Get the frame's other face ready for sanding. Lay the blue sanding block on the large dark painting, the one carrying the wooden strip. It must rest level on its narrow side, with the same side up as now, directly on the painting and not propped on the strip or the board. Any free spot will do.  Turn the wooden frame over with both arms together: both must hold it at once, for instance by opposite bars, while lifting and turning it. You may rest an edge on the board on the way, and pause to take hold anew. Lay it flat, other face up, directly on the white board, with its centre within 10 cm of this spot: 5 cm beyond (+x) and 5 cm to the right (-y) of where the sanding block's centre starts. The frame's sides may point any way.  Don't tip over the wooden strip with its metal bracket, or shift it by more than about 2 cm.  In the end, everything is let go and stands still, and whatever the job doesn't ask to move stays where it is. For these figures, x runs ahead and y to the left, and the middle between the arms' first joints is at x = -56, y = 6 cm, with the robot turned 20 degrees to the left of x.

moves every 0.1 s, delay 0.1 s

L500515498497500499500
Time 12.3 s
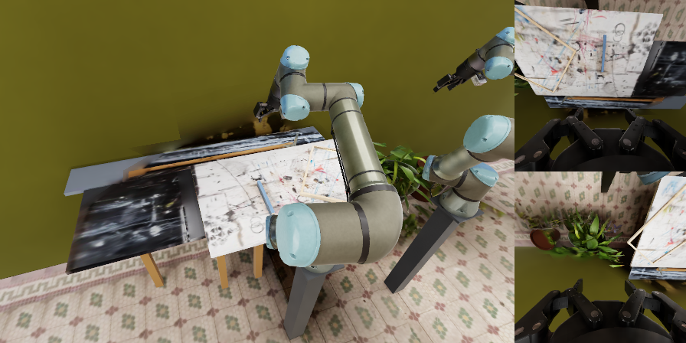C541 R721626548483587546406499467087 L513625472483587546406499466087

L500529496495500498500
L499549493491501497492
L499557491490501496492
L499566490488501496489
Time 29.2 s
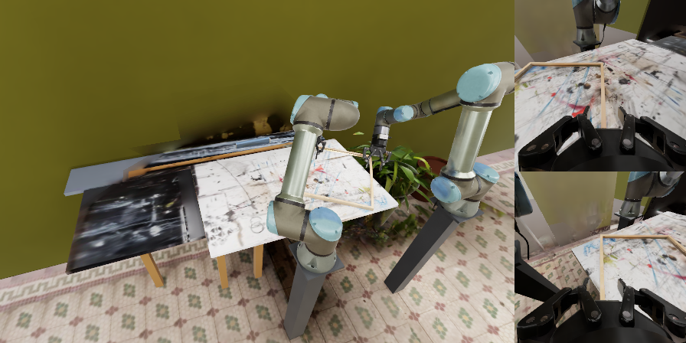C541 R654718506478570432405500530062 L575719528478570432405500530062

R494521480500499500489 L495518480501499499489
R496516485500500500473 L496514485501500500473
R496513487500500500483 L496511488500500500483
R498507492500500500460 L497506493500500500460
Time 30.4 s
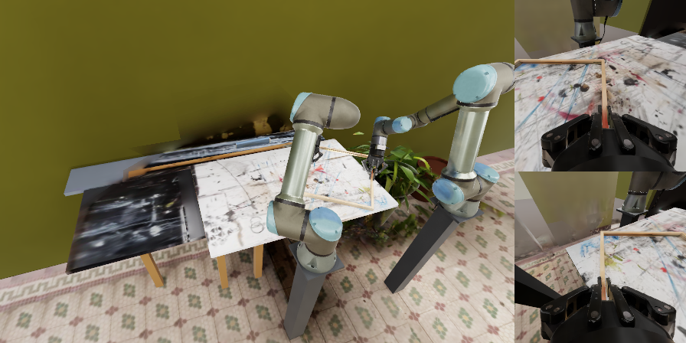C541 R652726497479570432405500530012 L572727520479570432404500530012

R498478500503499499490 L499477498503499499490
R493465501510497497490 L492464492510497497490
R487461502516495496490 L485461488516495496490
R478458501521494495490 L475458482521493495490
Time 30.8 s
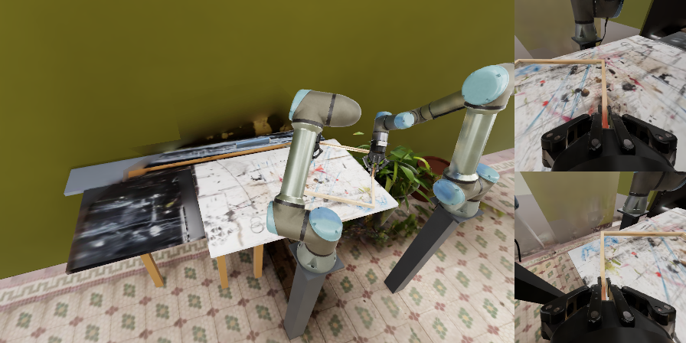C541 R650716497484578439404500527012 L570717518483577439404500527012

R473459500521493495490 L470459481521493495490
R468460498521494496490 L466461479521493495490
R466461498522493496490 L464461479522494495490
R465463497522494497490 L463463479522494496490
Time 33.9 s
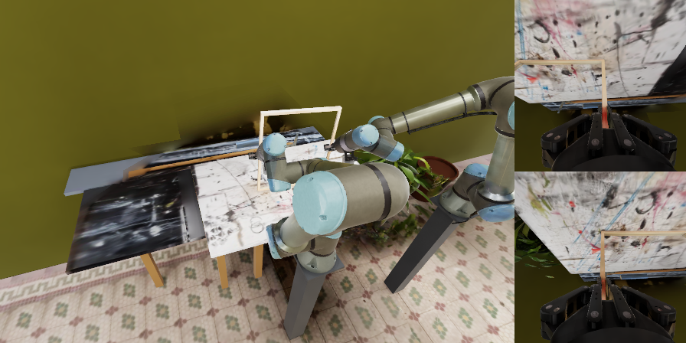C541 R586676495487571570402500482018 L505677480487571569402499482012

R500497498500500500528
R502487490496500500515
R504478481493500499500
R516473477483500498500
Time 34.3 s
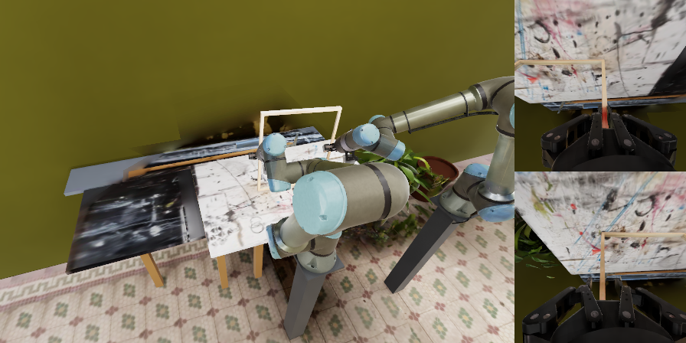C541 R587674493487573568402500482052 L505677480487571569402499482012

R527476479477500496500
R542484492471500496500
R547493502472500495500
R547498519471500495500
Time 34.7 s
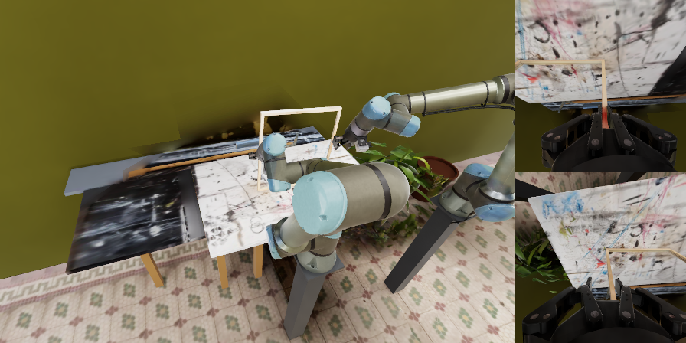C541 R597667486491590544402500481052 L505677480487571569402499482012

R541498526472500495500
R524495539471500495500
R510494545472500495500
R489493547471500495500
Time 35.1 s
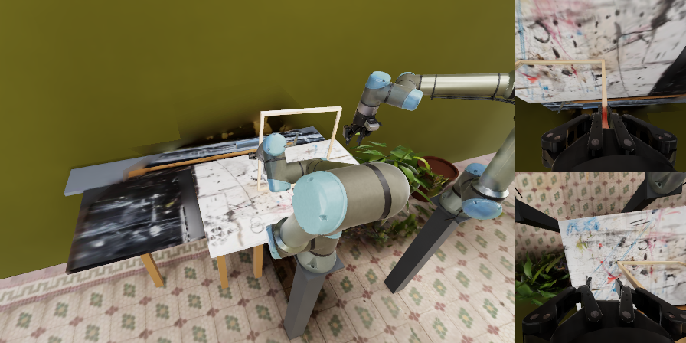C541 R610666499499600504402499482052 L505677480487571569402499482012

R478495542472500495500
R462495525471500495500
R455497512471500495500
R451501496471500495500
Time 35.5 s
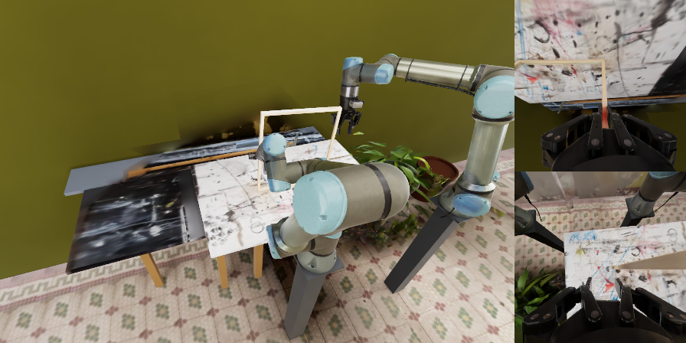C541 R601665509504596472402499482052 L505677480487571569402499482012

R452502491472500495500
R466511480474500495500
R479519475476500495500
R495524473483500496493
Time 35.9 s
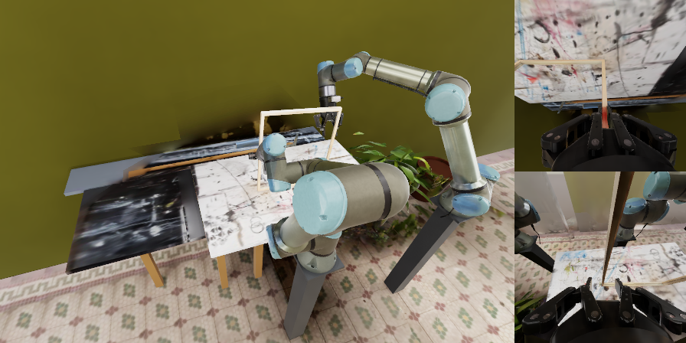C541 R586668503511577438402499482052 L505677479487571569402499482012

R500522477488499498493
R504518482495499499482
R503514486498500500489
R501508492500500500460
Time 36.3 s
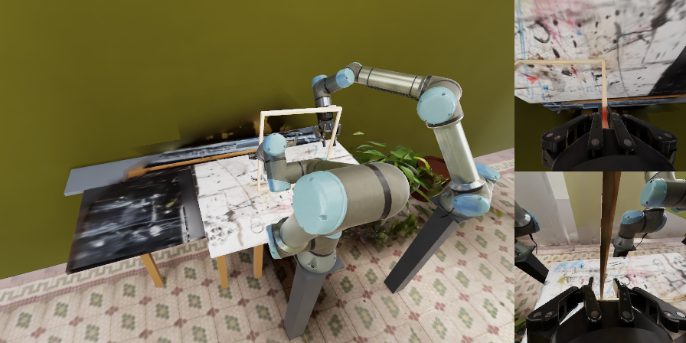C541 R586675496513570430402500482033 L505677479487571569402499482012

R501502496500500501466
R500499499500500501468
R500500500500500500485
R500499500500500500488
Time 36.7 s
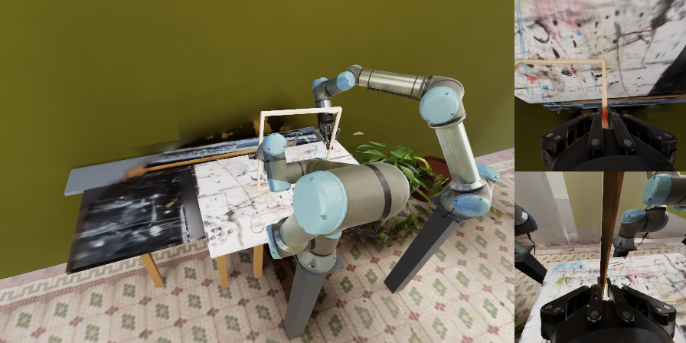C541 R586676495512570430402499482012 L505677479487571569402499482012

R500499501501500500488
R500500500500500500488
hold
L501499500500500500539
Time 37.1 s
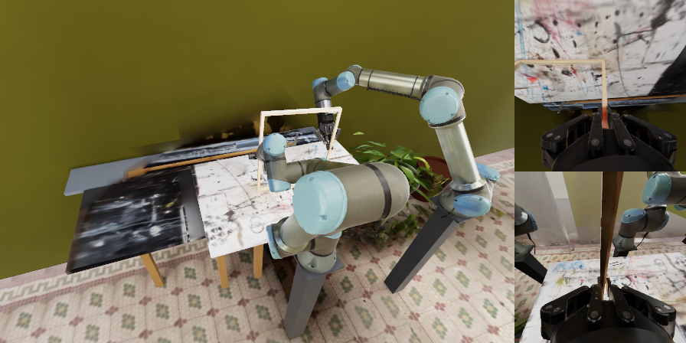C541 R586676495513570430402500482012 L505677479487571569402499482012

L500499500500500500539
L500498499500500500539
L500498498500500500527
L502489489497500499513
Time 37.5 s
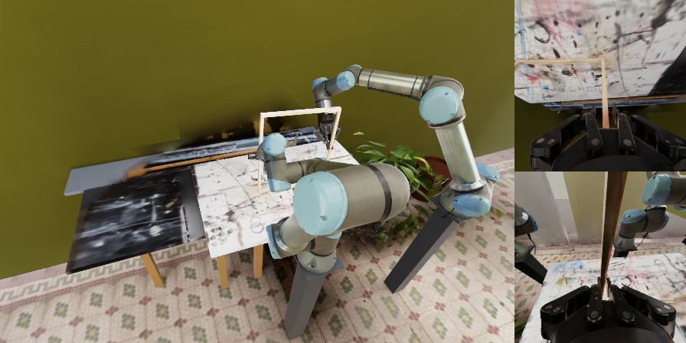C541 R586676495513570430402499482012 L505676479487571569402499482051

L504480481493500499500
L493474473484500497500
L481475471477499496500
L464485477472499495500
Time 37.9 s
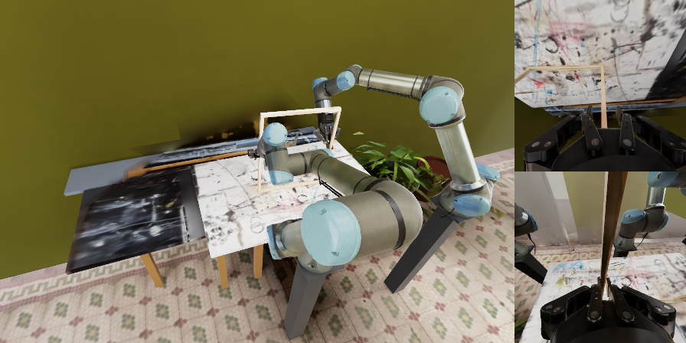C541 R586676495513570430402499482012 L505670472489580559402499482052

L456494484471500495500
L451500498471500495500
L452498506472500495500
L463497524472500495500
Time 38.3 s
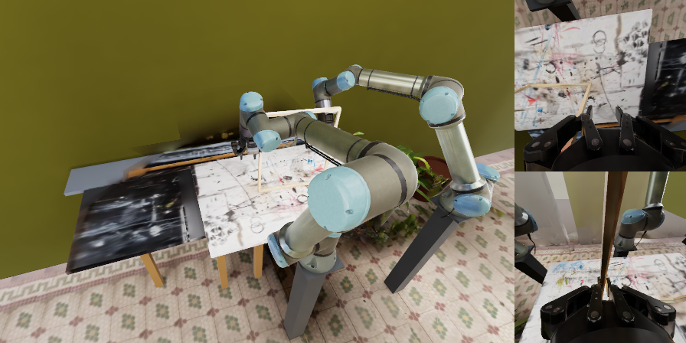C541 R586676495513570430402499482012 L489667468495596526402499482052

L473496535471500495500
L494495544471500495500
L506496544471499495500
L527497535472500495500
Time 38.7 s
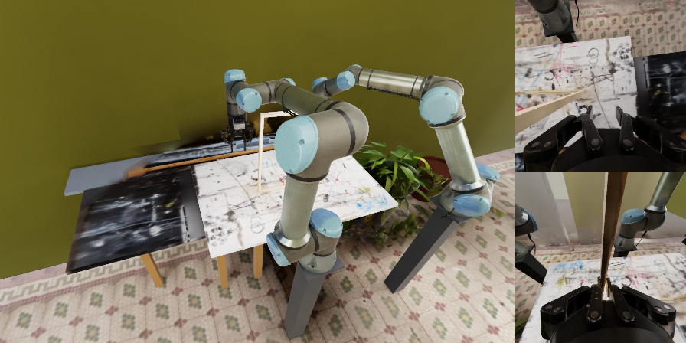C541 R586676495513570430402499482012 L482666482502599485402499482052

L538498525471500495500
L548500512471500495500
L548502507472499495500
L538512493474500495500
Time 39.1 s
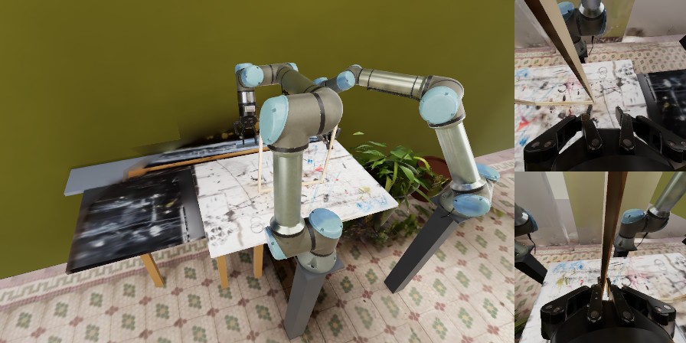C541 R586676495513570430402499482012 L498666489508587451402499482052

L527519483476500495500
L514523477482500497493
L508522478488500498493
L503519481494500499483
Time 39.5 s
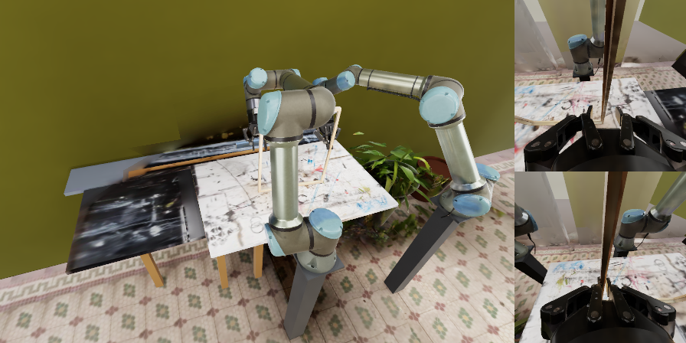C541 R586676495513570430402499482012 L505673482512572432402499482044

L502516484498500499489
L501509491500500500490
L501503496
hold
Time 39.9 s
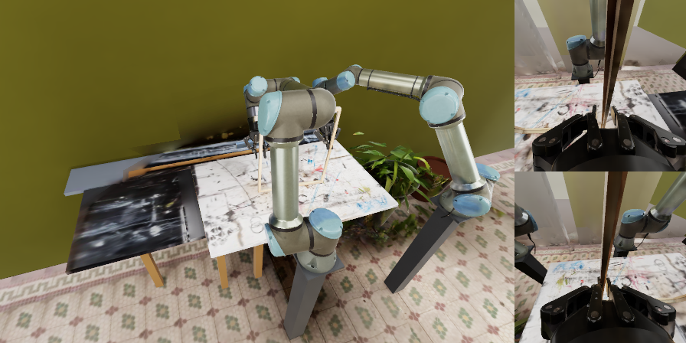C541 R586676495513570430402499482012 L506677478513570430402499482034

hold
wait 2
L500499498500500500466
L500499497500500500466
L500500497500500500468
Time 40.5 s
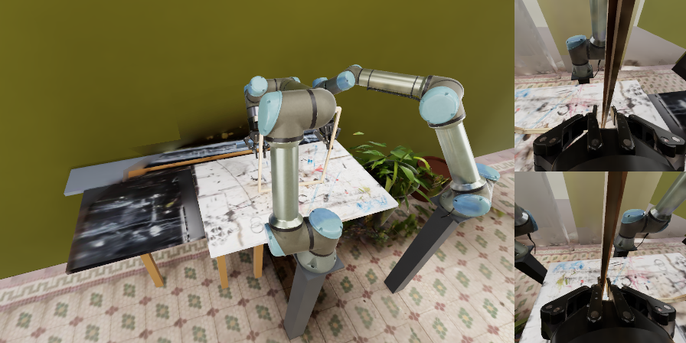C541 R586676495513570430402499482012 L506677478512570430402499482023

L500500499500500500486
L500500500500500500487
L500500500500500500487
L500500500500500500487
R499490500503500501490 L500490500502500500490
R499480500505501501490 L499480500505500501490
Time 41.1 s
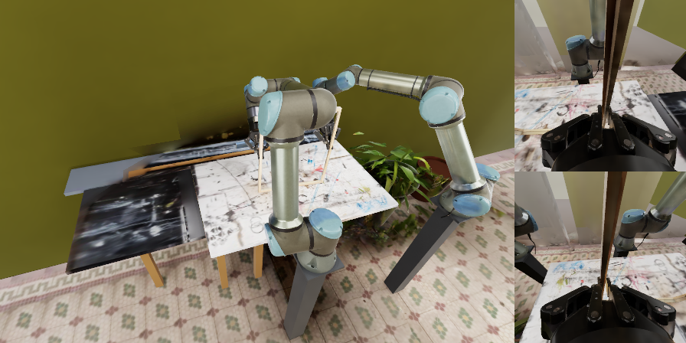C541 R586676495513570430402500482012 L506676477512571430402499482012

R497482499513501503490 L497482500512500502490
R494492498518500504490 L494493500518500504490
R491503497523500505490 L491504499522500504490
R489505497522500505490 L489506499522500505490
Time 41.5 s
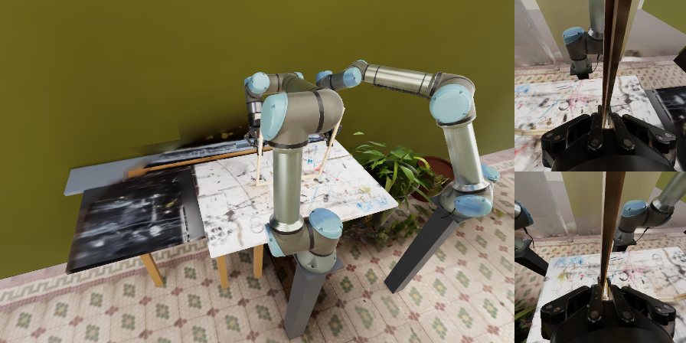C541 R585672495510581443402499482012 L504672477509581443402499482012

R488509496522501505490 L488510499522501504490
R488511496522500505490 L487512498522501505490
R488514496522500505490 L487516498522501504490
R488516496522500505490 L487517498522500504490
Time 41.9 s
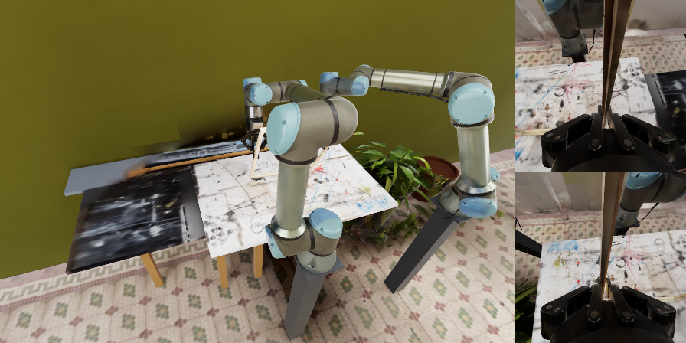C541 R580676493503596471402498482012 L499677477503596471402498482012

R488519496522501504490 L487520499521500504490
R488521496522501504490 L488522498522500504490
R488524497522500504490 L488525498522500504490
R488526496522500505490 L488527498522501504490
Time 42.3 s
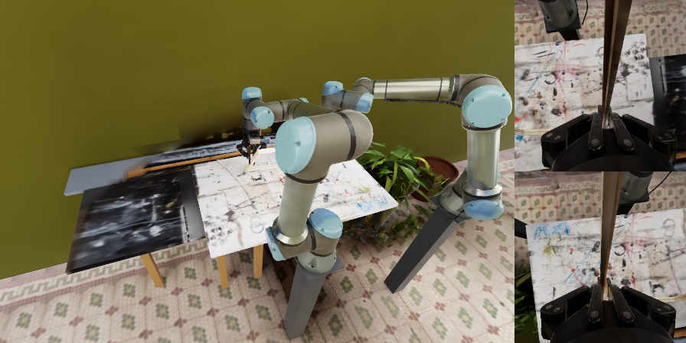C541 R575685492498600499402498482012 L494685476498600499402497482012

R488528496522500505490 L487529498521501504490
R487530496522501505490 L487531498522501505490
R488532497521501504490 L488531497521500504490
R489532497520501503490 L489531498520500504490
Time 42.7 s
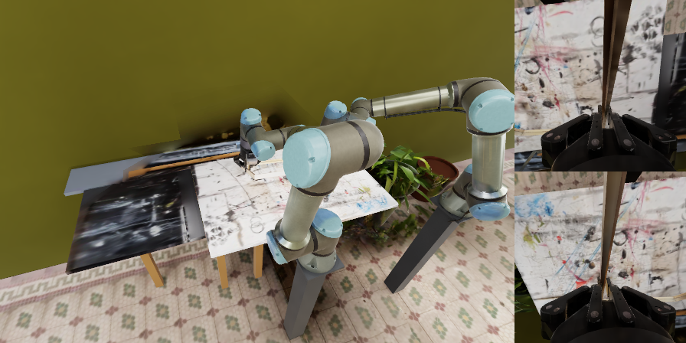C541 R570695491492596526402497482012 L489696476492596527402497482012

R490530497519500503490 L490530498518500503490
R490529497518500503490 L490530498517501503490
R492528496516500503490 L491528498516501503490
R492528497515500503490 L492528498515501502490
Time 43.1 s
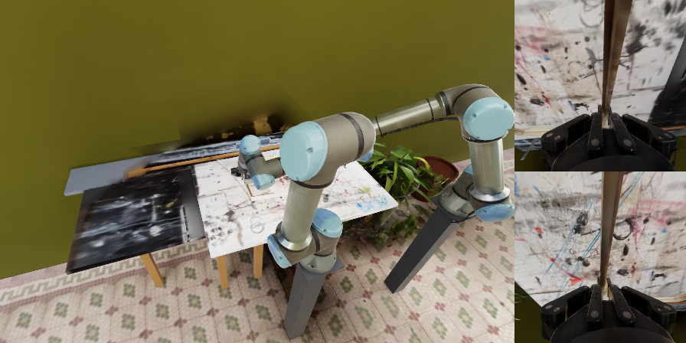C541 R566706490488587547402497481012 L485706475488587547402497481012

R494527497515500503490 L494527498514500502490
R494527498515500503490 L494527498514500502490
R495528498514501502490 L495529498513500503490
R495530498513501502490 L495531499513501502490
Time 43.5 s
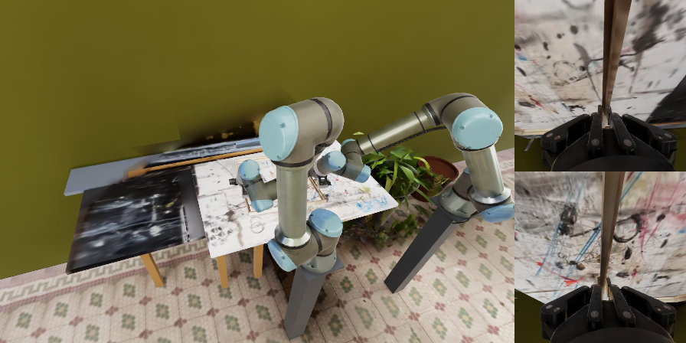C541 R564716489485577563402497481012 L483716474485577563402497481012

R497527499509500501490 L497528499508500501490
R499522499505500501490 L499523499505500500490
R500511500 L500513499
R501505499 L500506500
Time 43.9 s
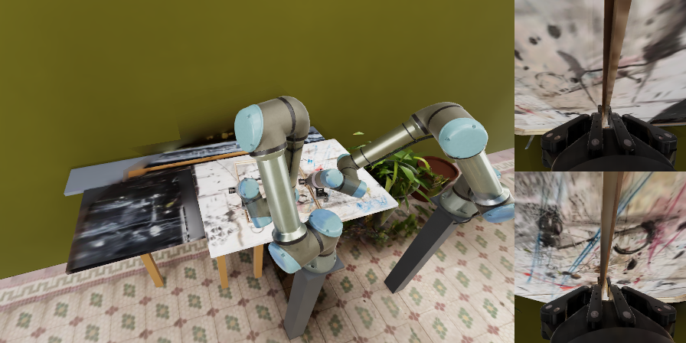C541 R563725489485571569402497481012 L482724474485571569402497481012

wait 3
R500502500 L500503500
R500505500 L500506500
R500506500 L500507500
R500505500 L500505500
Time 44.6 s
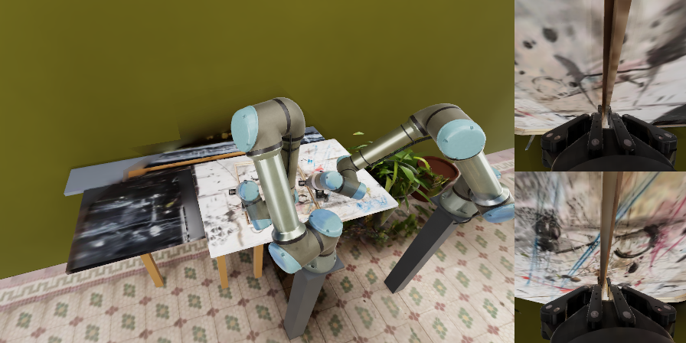C541 R563726489485571569402497481012 L482726474485571569402498481012

R500503500500500500534 L500503500500500500533
R500503500500500500534 L500503500500500500533
R500501500500500500534 L500502500500500500533
R501500500500500500522 L500500500500500500521
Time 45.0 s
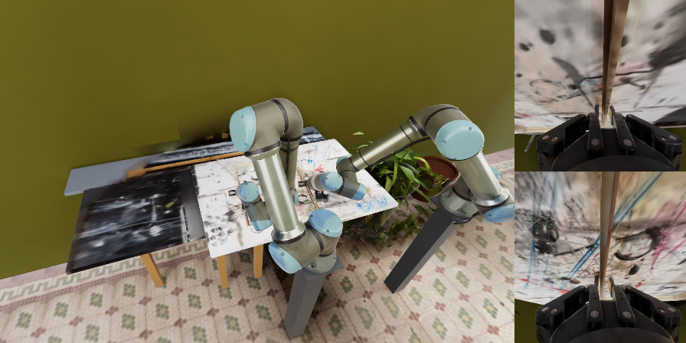C541 R563727489485571569402497481030 L482727474485571569402498481031

R501488500500500500509 L500488500500500500508
R501476499 L500476499
R500459498 L501460498
R500452497 L501454497
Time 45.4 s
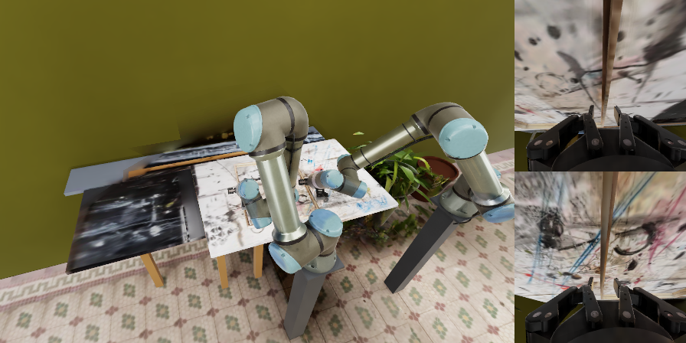C541 R564722489485571569402497481046 L482721474485571569402498481045

R500448497 L501450497
R500450498 L500453497
R500455498 L500457498
R500459498 L500461498
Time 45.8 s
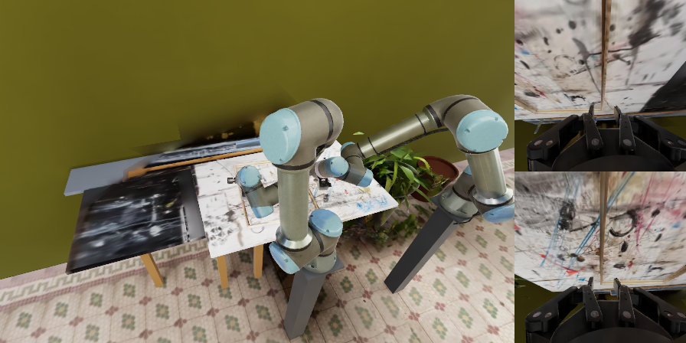C541 R564703488485571569402497481046 L483702473485571569402498481045

R500475499 L500477499
R500488500 L499490500
hold
hold
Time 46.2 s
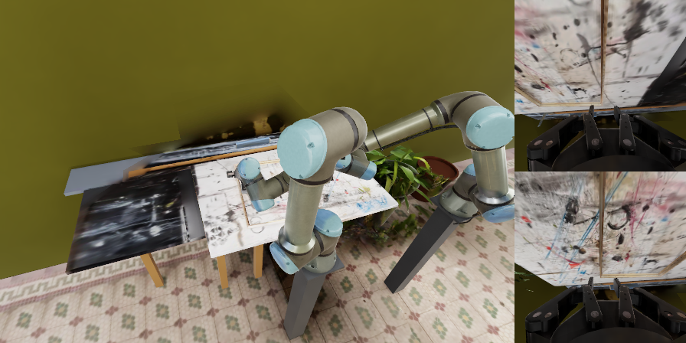C541 R564697487485571569402497481046 L483697473485571569402498481045

hold
hold
hold
hold
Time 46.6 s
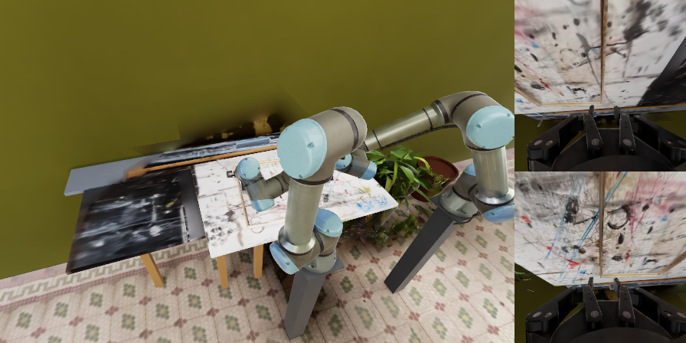C541 R564696487485571569402497481046 L483697473485571569402498481045

hold
hold
hold
hold
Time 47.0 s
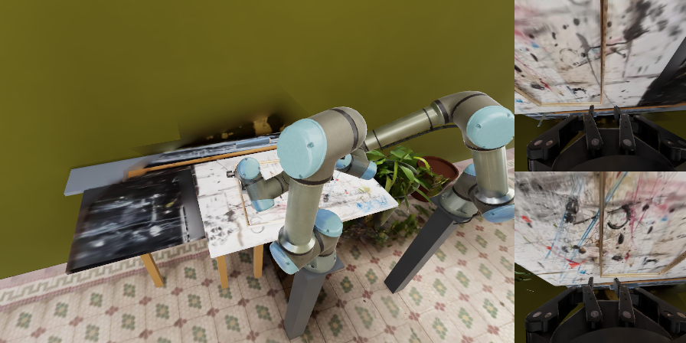C541 R564696487485571569402497481046 L482697473485571569402498481045

hold
hold
hold
hold
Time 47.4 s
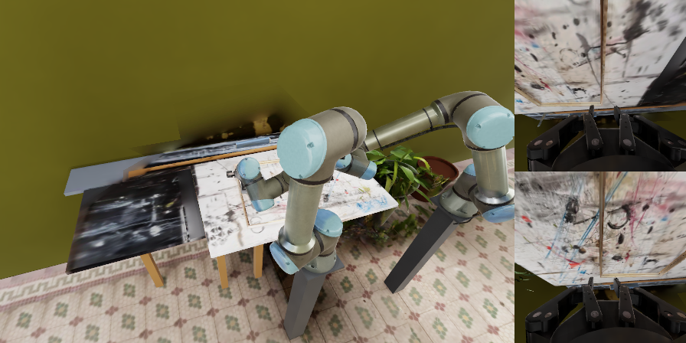C541 R564696487485571569402497481046 L482697473485571569402498481045

done
